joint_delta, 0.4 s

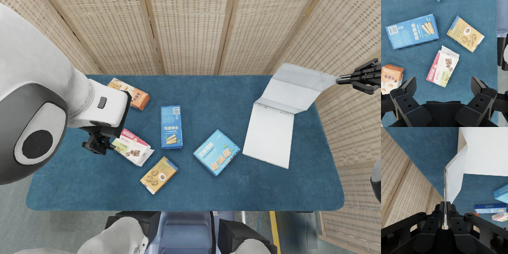R joints -6 38 -37 -80 63 89 4, 659 -461 284, 24 66 -71, -97 23 -12, 4. L joints 0 -41 0 -153 0 113 45, 336 252 329, 3 1 -100, -100 0 -3, 85. Camera 222 27 748, 35 5 -94, 15 -99 0

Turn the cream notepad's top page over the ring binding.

R464588532611567557563496
